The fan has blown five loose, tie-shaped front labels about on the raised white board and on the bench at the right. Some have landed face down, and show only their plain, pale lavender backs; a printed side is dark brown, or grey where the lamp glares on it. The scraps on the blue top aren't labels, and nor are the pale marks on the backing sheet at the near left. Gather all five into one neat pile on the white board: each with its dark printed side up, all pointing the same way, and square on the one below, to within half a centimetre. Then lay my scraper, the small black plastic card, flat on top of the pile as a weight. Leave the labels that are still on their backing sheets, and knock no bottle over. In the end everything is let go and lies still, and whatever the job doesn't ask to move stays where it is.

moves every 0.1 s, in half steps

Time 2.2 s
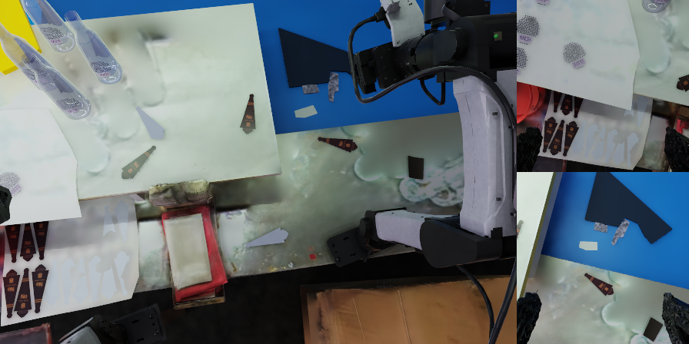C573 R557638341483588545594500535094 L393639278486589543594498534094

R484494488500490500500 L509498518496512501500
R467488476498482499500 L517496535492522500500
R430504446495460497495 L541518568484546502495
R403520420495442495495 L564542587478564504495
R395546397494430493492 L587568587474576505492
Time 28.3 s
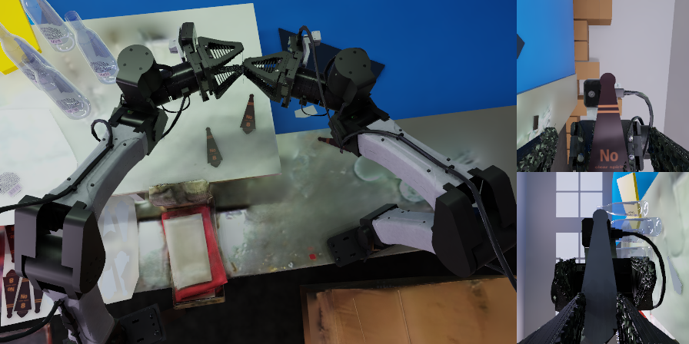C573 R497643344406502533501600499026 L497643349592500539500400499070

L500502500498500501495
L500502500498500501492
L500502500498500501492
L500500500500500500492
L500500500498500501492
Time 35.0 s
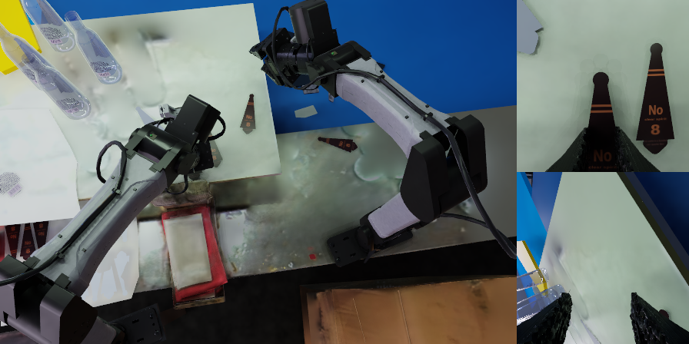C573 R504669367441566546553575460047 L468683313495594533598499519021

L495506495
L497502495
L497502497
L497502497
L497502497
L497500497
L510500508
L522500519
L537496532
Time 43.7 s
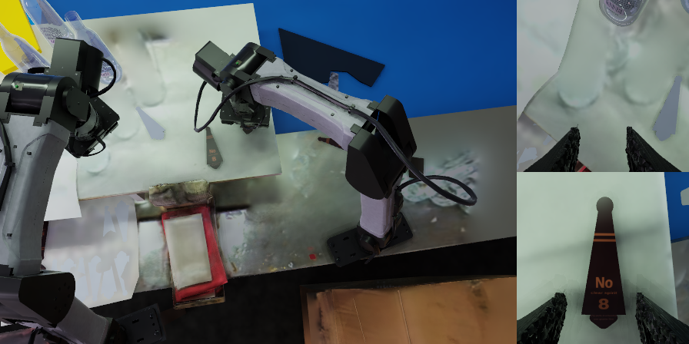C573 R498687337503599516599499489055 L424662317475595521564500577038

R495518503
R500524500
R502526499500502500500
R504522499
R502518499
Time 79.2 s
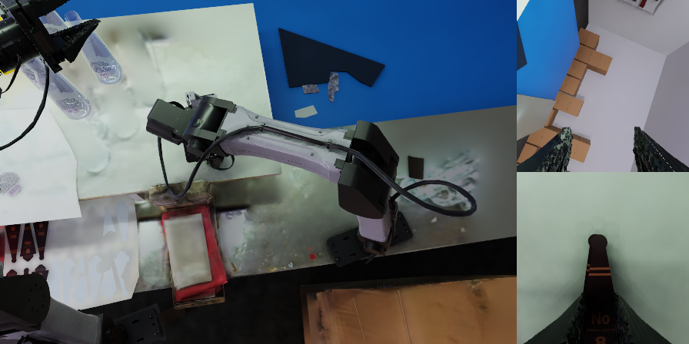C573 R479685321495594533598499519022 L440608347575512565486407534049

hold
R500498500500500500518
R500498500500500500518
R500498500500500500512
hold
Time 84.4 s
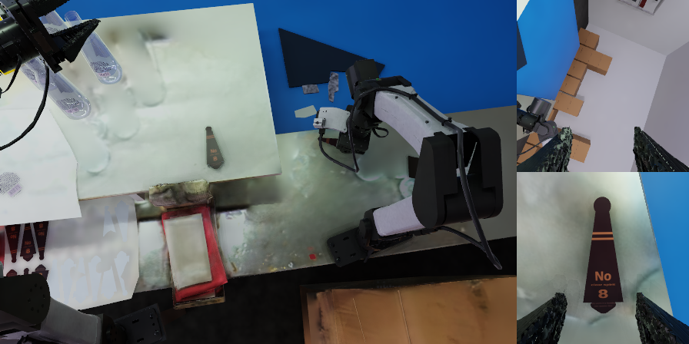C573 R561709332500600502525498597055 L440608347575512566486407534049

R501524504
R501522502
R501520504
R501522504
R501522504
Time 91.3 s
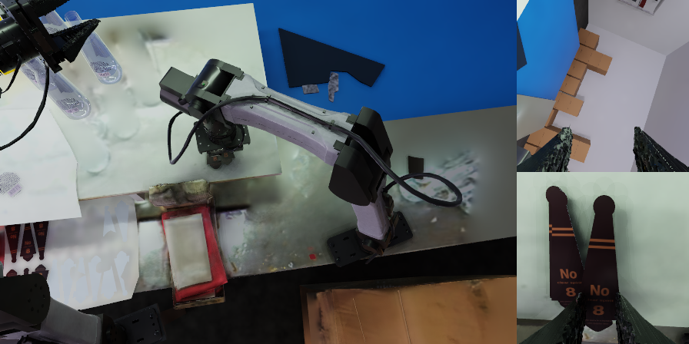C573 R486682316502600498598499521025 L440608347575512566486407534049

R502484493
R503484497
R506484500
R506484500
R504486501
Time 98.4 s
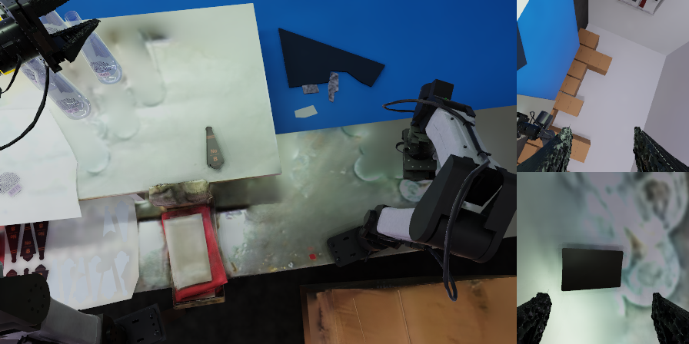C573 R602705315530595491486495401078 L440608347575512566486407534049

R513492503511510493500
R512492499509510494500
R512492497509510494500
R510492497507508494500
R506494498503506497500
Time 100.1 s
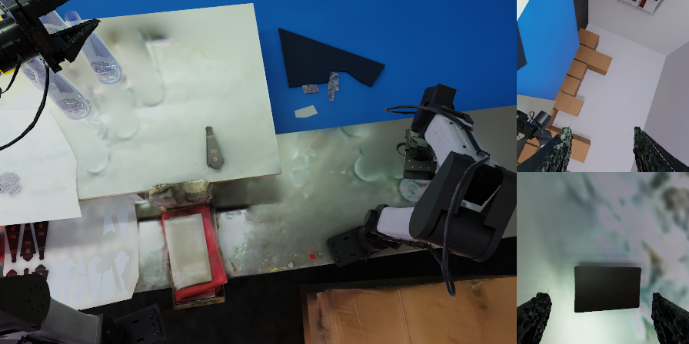C573 R606709318534594497483503402078 L440608347575512566486407534049

R498524501497492503500
R496524501497492503500
R496524501497492503500
R494528493495492503500
R491528490493494504500
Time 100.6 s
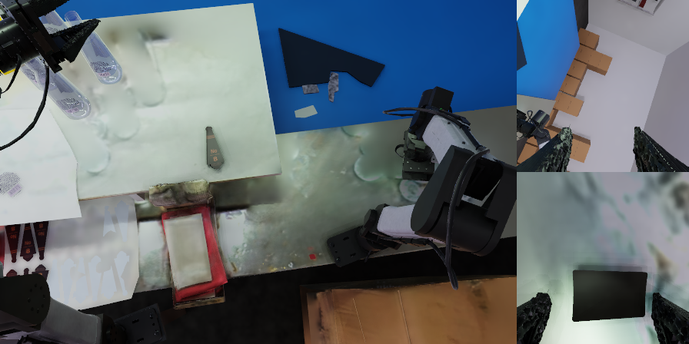C573 R606712318534594497483503401078 L440608347575512566486407534049

R491524490493494504500
R492516494495494503500
R493514496495494503500
R492514494493494504500
R492514492493494504500
R492514494493494504500
R492514494495494505500
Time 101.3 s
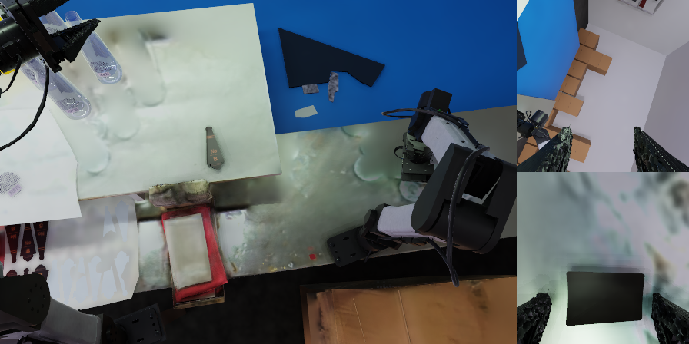C573 R606713317535594496484502401078 L440608347575512566486407534049

R492514494495494505500
R490514494495494505500
R490514494495496505500
R490512494495498505500
R492512494497498505500
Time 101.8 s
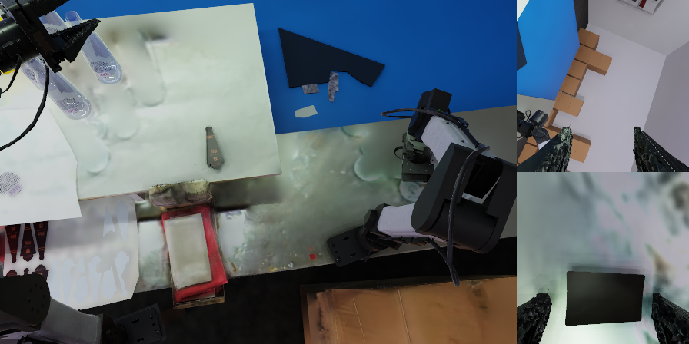C573 R606713317535594496486501401078 L440608347575512566486407534049

R492512494497498505500
R490512494497498505495
R490512494497498505495
R490512494497500505492
R491512498499500504492
R491512498499500504492
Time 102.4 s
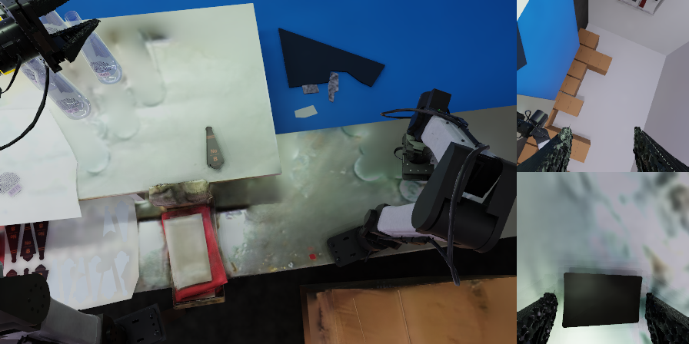C573 R606713317535593494486500401068 L440608347575512566486407534049

R491512496500500506492
R489512497500500506492
R487510497500500508492
R487510497500500508492
R485510498500500508492
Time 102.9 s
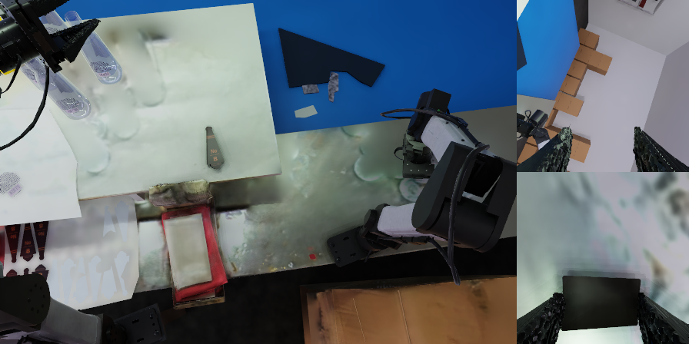C573 R607713317537593494486500401057 L440608347575512566486407534049

R485510498500500508492
R485510498501500510495
R485510498501500510495
R485498498501500510506
R485484498500500508500
R485462500500500508500
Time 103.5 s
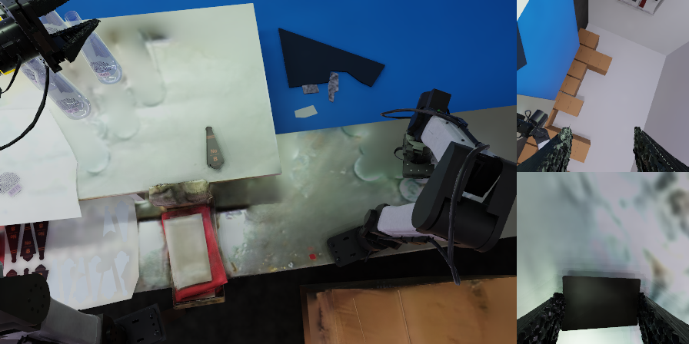C573 R607713316536593494486499401057 L440608347575512566486407534049

R486438502500500508500
R472418518499480513500
R460406537501458512500
R431408551496428516500
R408416557491406519500
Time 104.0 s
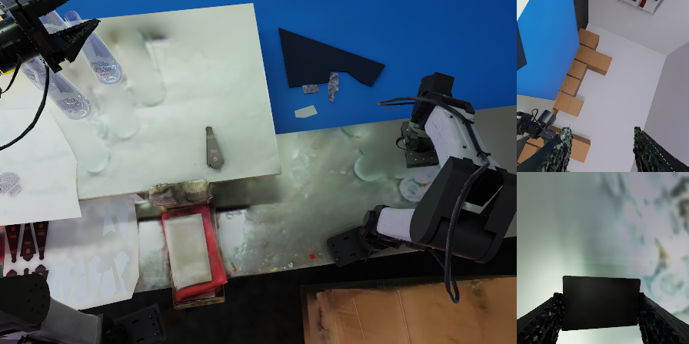C573 R601702323533595500507497400057 L440608347575512566486407534049

R393420557487392520500
R389422552487388520500
R383428543488384518500
R380432538488382518500
R374436531488382516500
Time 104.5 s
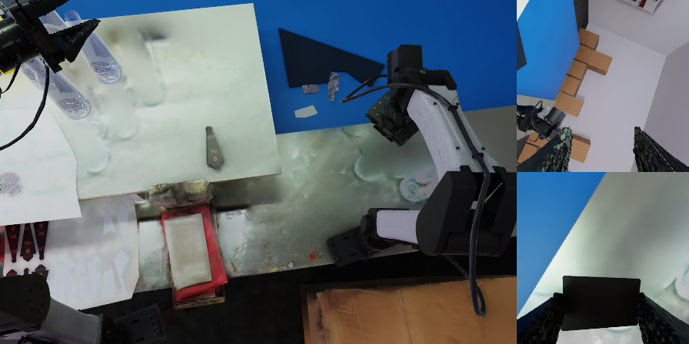C573 R580691334520597512571494430057 L440608347575512566486407534049

R371436530489382515500
R367440520491382515500
R365442513491380515500
R361444505493380514500
R359444500495380514500
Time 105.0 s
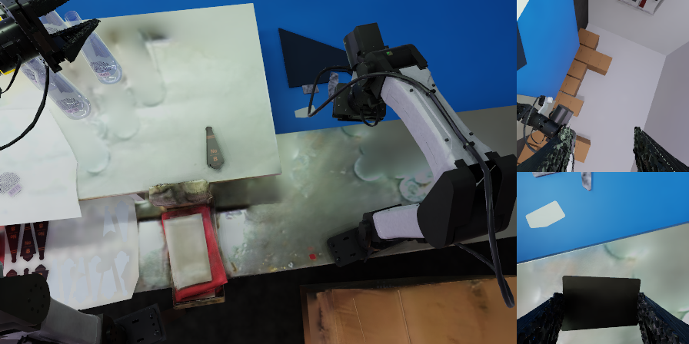C573 R555683340505599517600496496057 L440608347575512566486407534049

R355446492498380515500
R353448485500380516500
R351450475500380516500
R349450467503380518500
R346452458503380518500
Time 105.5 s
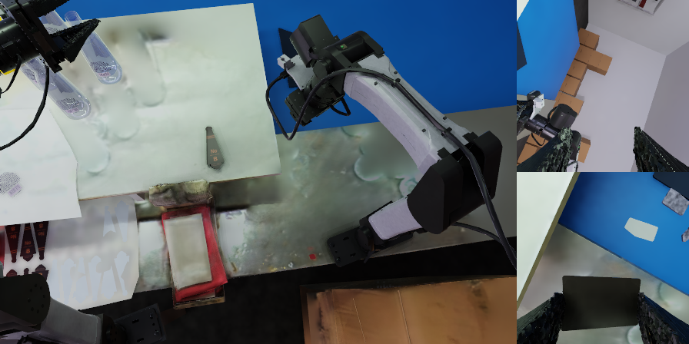C573 R527678338488598513576500565057 L440608347575512566486407534049

R347454451503380520500
R344460442504380522500
R344464431504380524500
R355470426504388524500
R365474426504398524500
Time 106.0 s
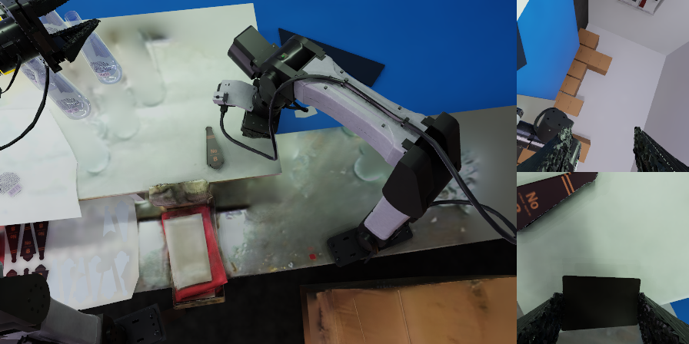C573 R499677328476597502513501599057 L440608347575512566486407534049

R397478438504422522500
R419480451504442522500
R446484467501464518500
R459488478501478518500
R467494484498488517500
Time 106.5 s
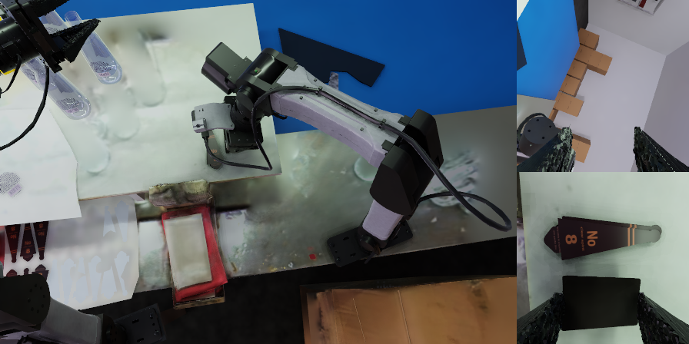C573 R490679321473596496485500599057 L440608347575512566486407534049

R471498483498492515500
R474496480497492513500
R475492482497492513500
R475486484497494513500
R478484485495494514500
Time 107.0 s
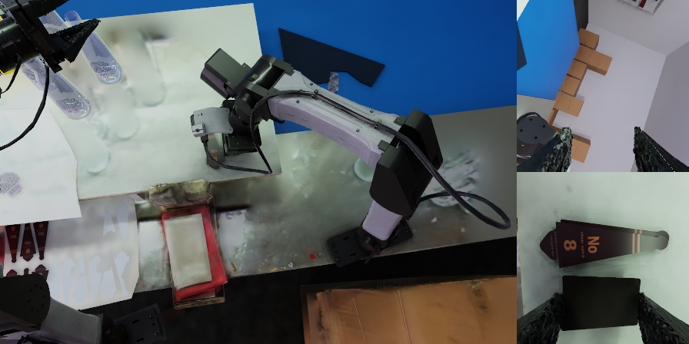C573 R489682321473596496484499599057 L440608347575512566486407534049

R479482485495494514500
R481482484495494512500
R481480484495494512500
R481480484495494512500
R482480486497496511500
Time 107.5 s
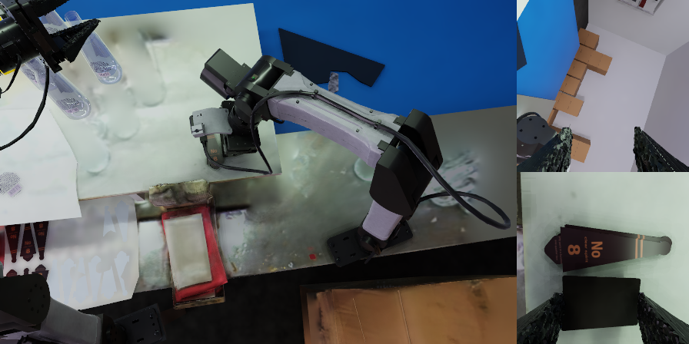C573 R488682320471595494483501598057 L440608347575512566486407534049

R485482491498496509500
R491484496502498506500
R494484502
R497486503
R497486503
R497486503
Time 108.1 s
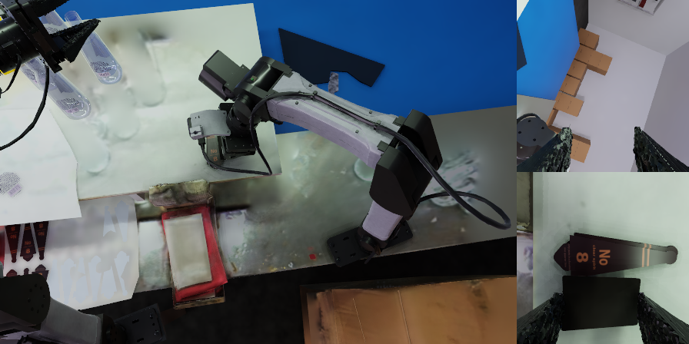C573 R487681318469595492481502598057 L440608347575512566486407534049

R497486503
R499488504
R501492504
R502496501
hold
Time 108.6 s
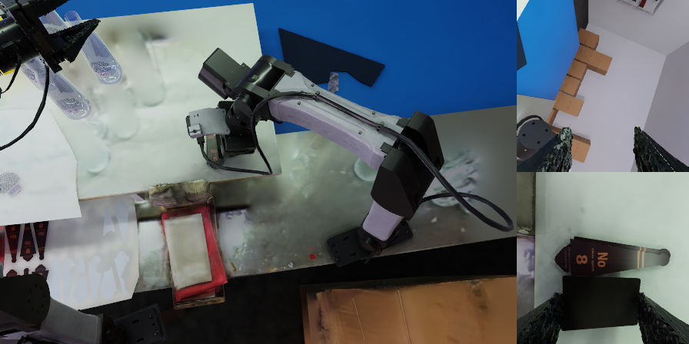C573 R486680319468594493481500598057 L440608347575512566486407534049

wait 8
R487502497
R471502491
R460502490
R458506490
R475526498497504495500
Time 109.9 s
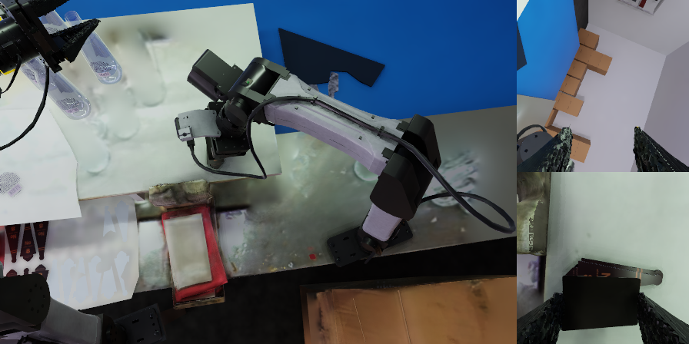C573 R481676316464593495479497598057 L440608347575512566486407534049

R488544503494506491500
R497548505494506491500
R497552505496506491500
R499554504496504491500
R502558501493504489500
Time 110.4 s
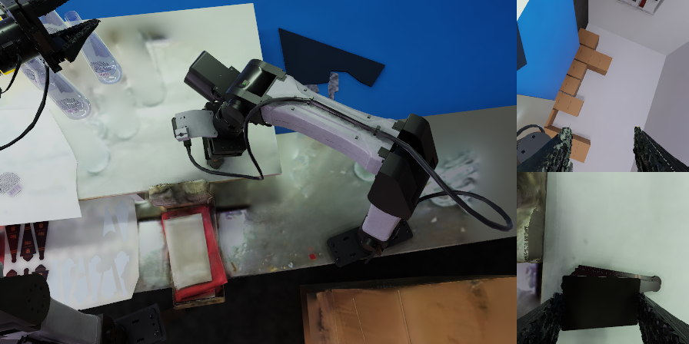C573 R479676317463593496480496598057 L440608347575512566486407534049

R504554501493504489500
R502550499493504489500
R504548501493504489500
R504548501493504489500
R504548499493504489500
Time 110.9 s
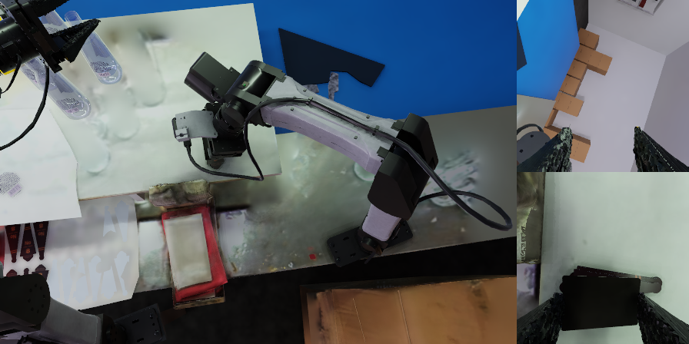C573 R479677317463593496480497598057 L440608347575512566486407534049

R504548499493504489500
R504542499495502489500
R502524501496502493500
R501506502
hold
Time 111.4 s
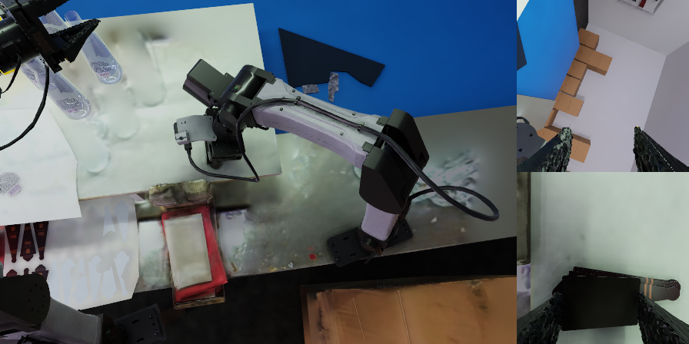C573 R480683317468595493481501598057 L440608347575512566486407534049

hold
hold
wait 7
R500496500502500501518
R500496500501500502518
R500496500501500502512
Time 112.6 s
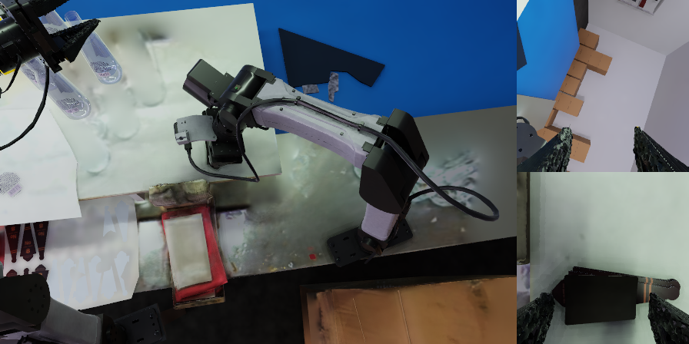C573 R480683317468595493481501598074 L440608347575512566486407534049

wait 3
R500484500
R500472500
R500452500
R499434498
R520430489
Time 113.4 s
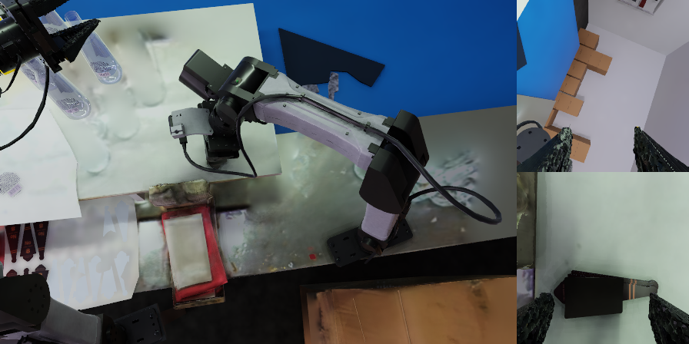C573 R478676318465593496481497598074 L440608347575512566486407534049

R540432477497500495500
R572456460496500493500
R592462449497498495500
R587476452
R575496462
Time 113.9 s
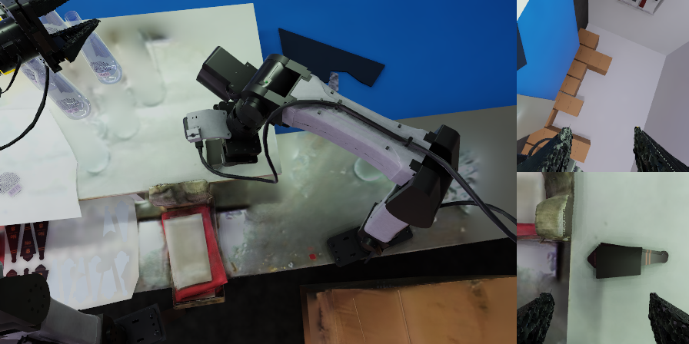C573 R488667311465594495482498598074 L440608347575512566486407534049

R546510480497498495500
R530516490497498495500
R519510495
R517506495
R517506495
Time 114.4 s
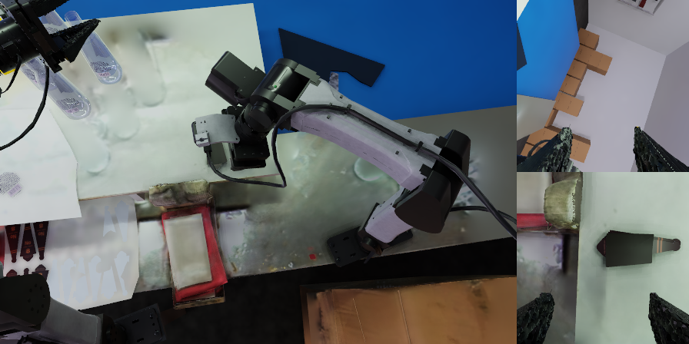C573 R491669310467594494482500598074 L440608347575512566486407534049

R515504496
R514502496
R507498496
R505498495
hold
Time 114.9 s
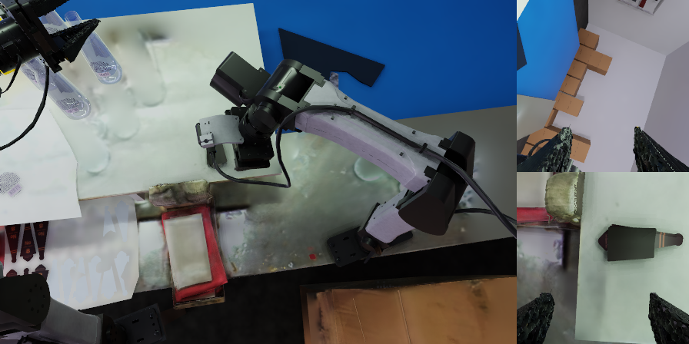C573 R493669310467594494481499598074 L440608347575512566486407534049

hold
hold
hold
hold
hold
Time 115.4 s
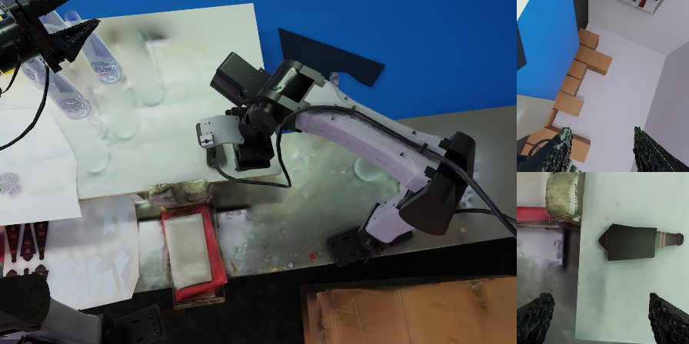C573 R493669310467594494481499598074 L440608347575512566486407534049

hold
hold
hold
hold
hold
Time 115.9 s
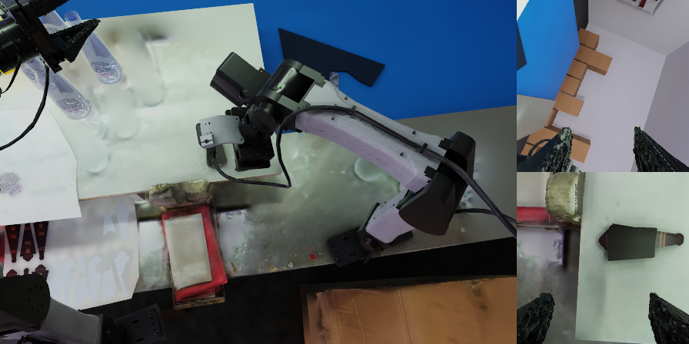C573 R493669310467594494481499598074 L440608347575512566486407534049

hold
hold
hold
hold
hold
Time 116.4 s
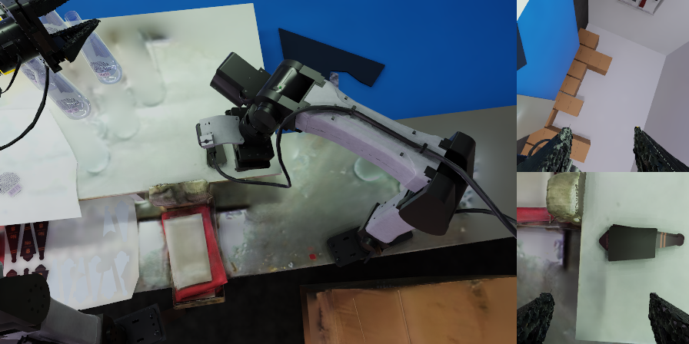C573 R493669310467594494481499598074 L440608347575512566486407534049

done
